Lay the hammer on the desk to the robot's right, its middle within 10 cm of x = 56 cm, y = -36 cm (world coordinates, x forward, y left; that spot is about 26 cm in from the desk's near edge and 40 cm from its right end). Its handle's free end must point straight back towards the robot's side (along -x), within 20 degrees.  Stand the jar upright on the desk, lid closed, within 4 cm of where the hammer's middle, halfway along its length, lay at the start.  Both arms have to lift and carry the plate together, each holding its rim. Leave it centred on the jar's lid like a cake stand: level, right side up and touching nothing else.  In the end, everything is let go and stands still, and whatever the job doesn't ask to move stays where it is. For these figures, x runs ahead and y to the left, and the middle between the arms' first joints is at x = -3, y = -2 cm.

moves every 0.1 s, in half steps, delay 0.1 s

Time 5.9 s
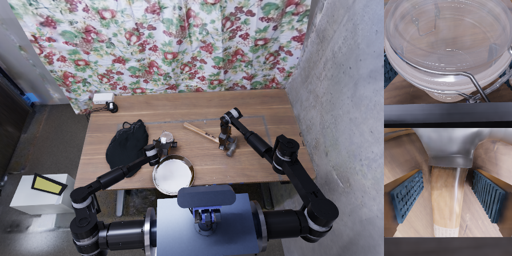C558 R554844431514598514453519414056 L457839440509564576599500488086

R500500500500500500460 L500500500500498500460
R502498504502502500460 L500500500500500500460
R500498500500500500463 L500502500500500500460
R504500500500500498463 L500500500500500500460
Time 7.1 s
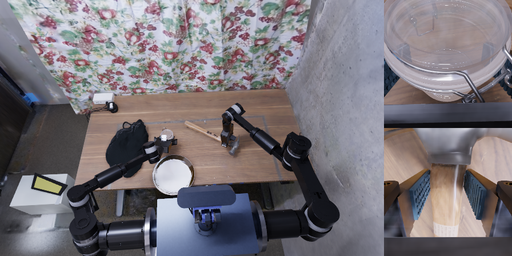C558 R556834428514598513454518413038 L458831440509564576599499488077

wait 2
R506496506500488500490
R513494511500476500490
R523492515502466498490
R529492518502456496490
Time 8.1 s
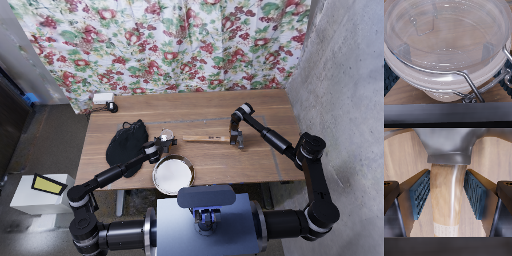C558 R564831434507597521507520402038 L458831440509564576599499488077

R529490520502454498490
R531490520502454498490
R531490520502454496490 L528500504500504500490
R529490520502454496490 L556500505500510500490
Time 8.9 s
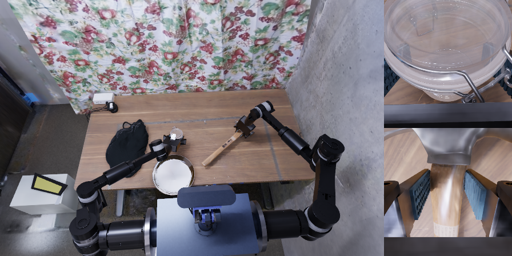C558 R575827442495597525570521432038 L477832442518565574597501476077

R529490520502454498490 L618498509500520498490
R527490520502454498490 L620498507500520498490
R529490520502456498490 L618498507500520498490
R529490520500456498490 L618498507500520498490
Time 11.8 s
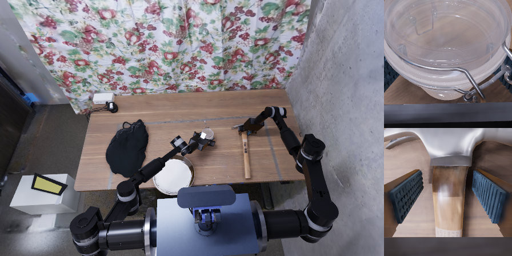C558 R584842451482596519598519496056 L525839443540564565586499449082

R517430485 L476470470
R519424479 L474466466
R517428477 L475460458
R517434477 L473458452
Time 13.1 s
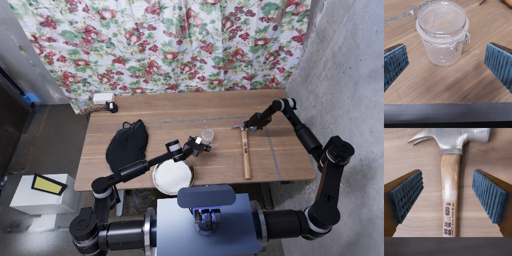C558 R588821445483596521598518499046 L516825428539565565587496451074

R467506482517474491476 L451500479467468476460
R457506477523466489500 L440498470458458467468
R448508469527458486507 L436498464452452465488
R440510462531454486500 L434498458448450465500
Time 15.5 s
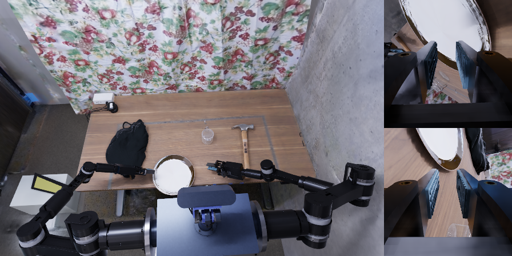C558 R520825382416544533468412536020 L438825376580557517441570541021

R459532451527458486500 L457528457448450473500
R460540465519470489500 L460530459449452475500
R463536482508484495500 L493538480467470484500
R466528494504494500500 L522546497486488493500
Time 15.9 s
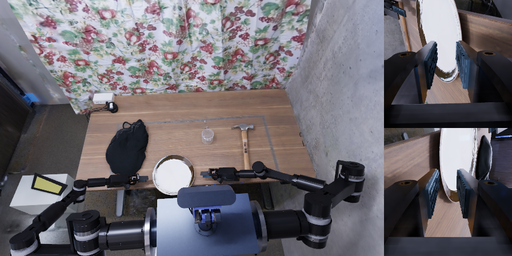C558 R511833373414548517453412509020 L430833367582550527451587488021

R482514501 L522526501496496496500
R494502500 L508506500
hold
hold
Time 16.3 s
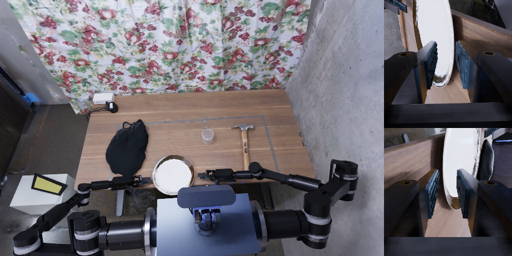C558 R509835372414548516453412508020 L434836367583548527454588486021

hold
R488510501 L506510506
R476522505 L513522511498502502500
R470522502500498498500 L517522511
R472518502 L519516509
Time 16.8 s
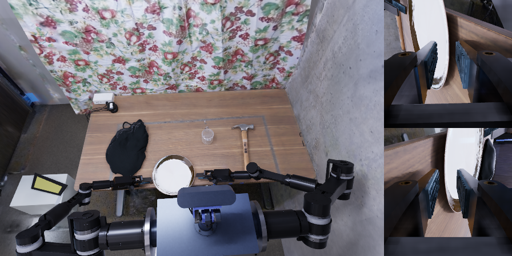C558 R506838373414548516453412509020 L435839368583549526453587486021

R476512503 L518510507
R478508503 L518506505
R478506503 L518504505
R478506503 L518504505
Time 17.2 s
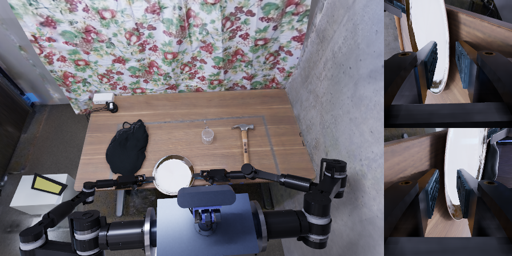C558 R500841374414548516452412508020 L439841370583549526453587486021

R488502501 L510502503
hold
hold
hold
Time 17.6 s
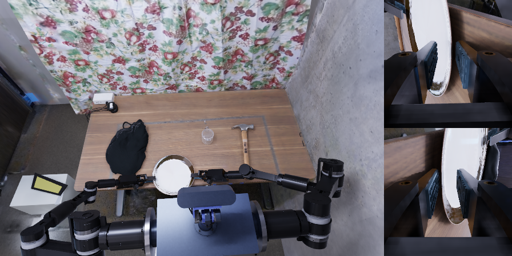C558 R499841374414548516452412508020 L440841371583549526453587486021

R500500500500500500495 L500502502500500500495
R500500500500500500495 L500502502500500500495
R500500500500500500495 L502500500500500500490
R500500500500500500492 L500500500500500500492
R500500500500500500495 L498500500500500500493
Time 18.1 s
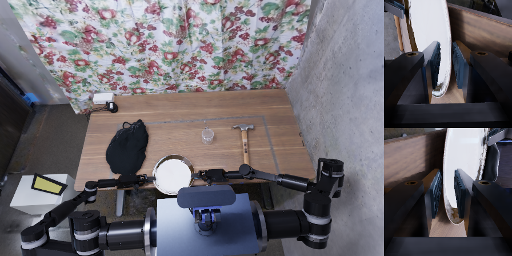C558 R499841374414548516452412508011 L440841371583549526453587486009

R500500500500500500494 L500500500500500500495
R500500498500500500495 L500500500500500500495
R500500500500500500495
hold
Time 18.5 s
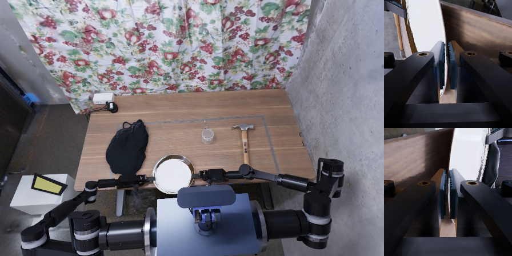C558 R499841374414548516452413509003 L440841371583549526453587485004

hold
L500500500500500500505
R500480500500500500505 L500480500
R500460500 L500460500
R502454500 L498454500
R502456502 L498454502
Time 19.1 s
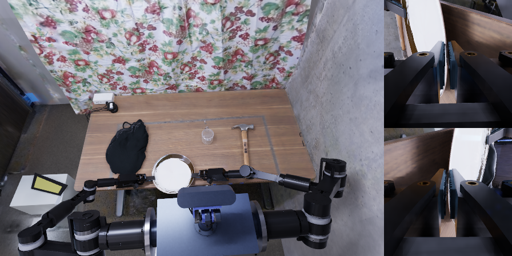C558 R499835374414549516452413509003 L440835370583549526453587485004

R500474502 L498474502
R502494500 L498494500
hold
hold
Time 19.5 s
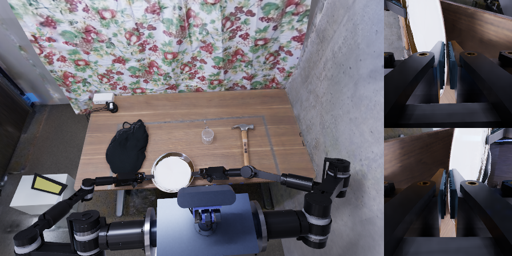C558 R498831374414548516452413509003 L440831371583549526453587485004

hold
R513488517 L515488517
R528476534 L530476534
R547464557 L547466555
R558454572 L558456570
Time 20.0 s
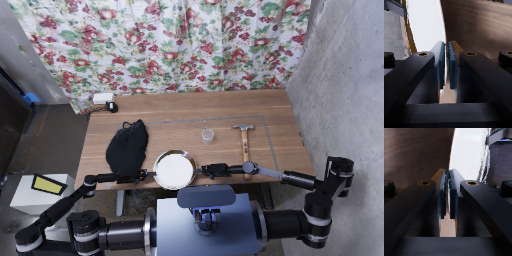C558 R503828379414549515452413509003 L444828376583550526453587484004

R565454578 L565456576
R569458582 L571460581
R571464587 L573466583
R571470587 L575470583
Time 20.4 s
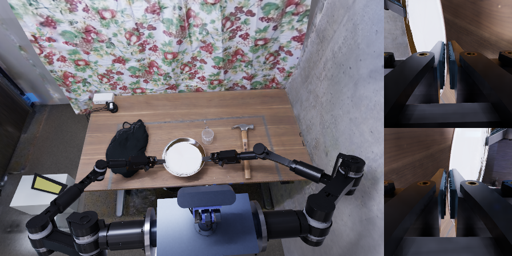C558 R517819395414549515452413508003 L458820392583549526453587484004

R571478587 L577476583
R573482587 L579482583
R571488585 L581488583
R573494589 L577494587
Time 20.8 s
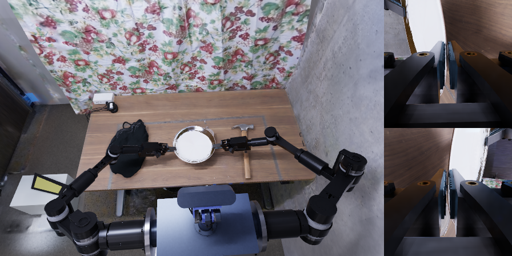C558 R533815414414548515452412509003 L474815411583549526453587484004

R569498584 L579498581
R565500580 L577500577
R552500565 L560502562
R537500550 L549500547
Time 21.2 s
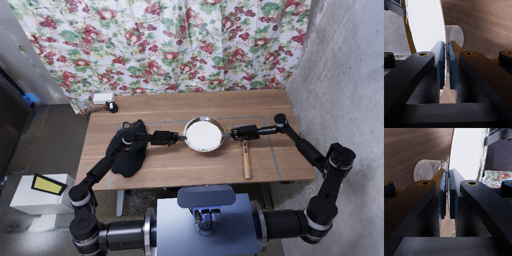C558 R548815431414548516452412509003 L489815428583549526453587485004

R516500525 L529498522
R498498504 L514496501
hold
hold
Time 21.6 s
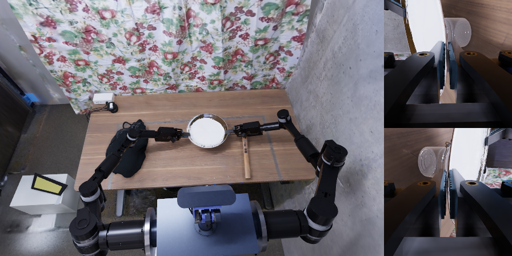C558 R552815436414549516452413508003 L493815433583549526453587485004

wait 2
R504512500 L504514500
R508524500 L508526498
R506524500 L508522498
R502518500 L506516498
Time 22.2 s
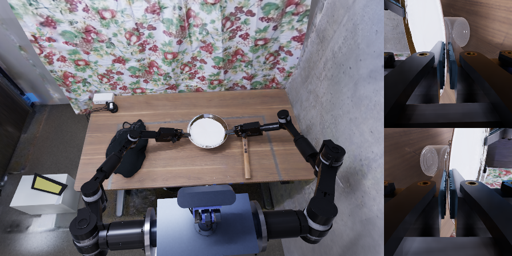C558 R552817437414548516452412508003 L494818434583549526453587485004

R500514500 L502514500
R500512500 L500514500
R500506500 L502508498
hold
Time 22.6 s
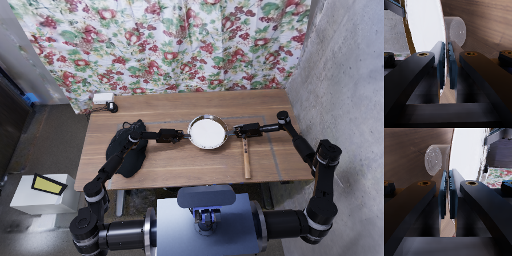C558 R553820437414548516452412508003 L494821434583549526453587485004

hold
hold
R500502500500500500527 L498502500500500500527
R500500500500500500527 L500502500500500500527
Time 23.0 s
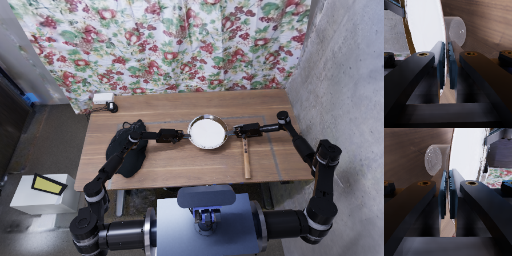C558 R553820437414548516452412508008 L494821434583549526453587486008

R500500500500500500521 L502500498500500500521
R500500500500500500505 L500498500500500500505
hold
hold
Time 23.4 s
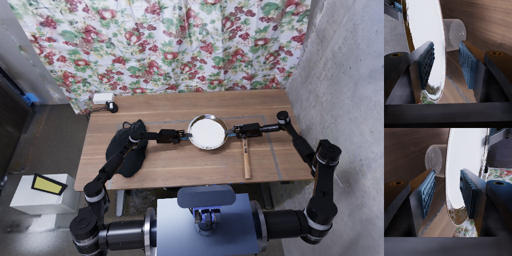C558 R553820437414548516452412508028 L495821433583549526453587486029

hold
R516492497 L484490495
R534482494 L469482490
R547474493 L453476487
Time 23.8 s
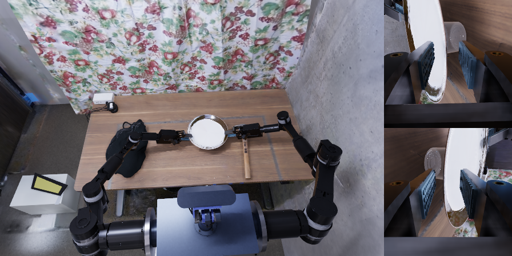C558 R554819436414548515453412508028 L494820431584549525453587486029

R555470491 L445470487
R553470491 L447472489
R549472493 L451474487
R528486496 L472484492
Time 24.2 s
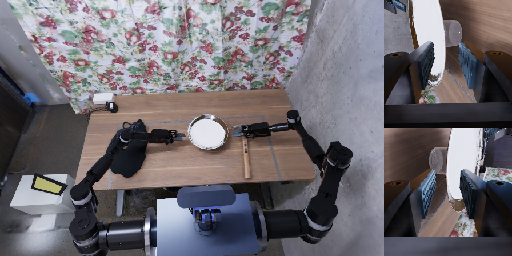C558 R565813434414548515453412508028 L483814429583549526453587486029

R508496500 L492496500
hold
hold
hold
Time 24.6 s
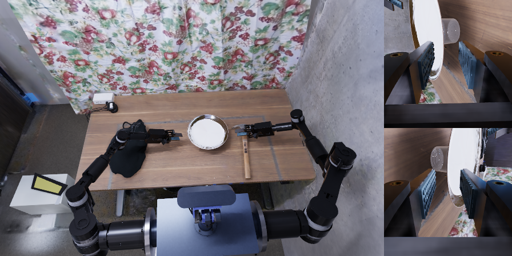C558 R568812434414548516453412508028 L479813429583549526453587486029

hold
hold
hold
hold
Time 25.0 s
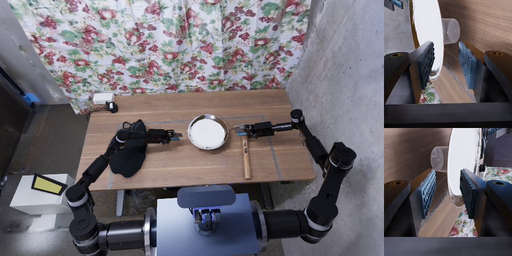C558 R568812434414548516453412508028 L479813429583549526453587486029

hold
hold
hold
hold
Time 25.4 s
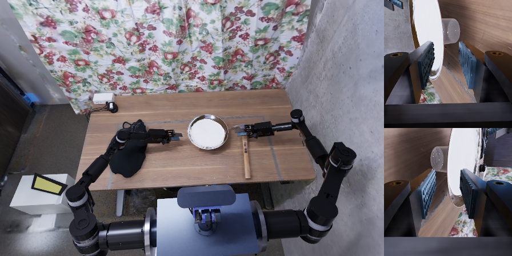C558 R568812434414548516453412508028 L479813429583549526453587486029

hold
hold
hold
hold
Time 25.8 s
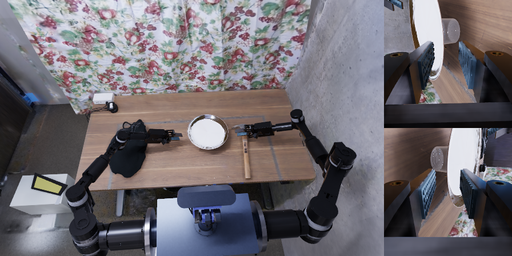C558 R568812434414548516453412508028 L479813429583549526453587486029

done
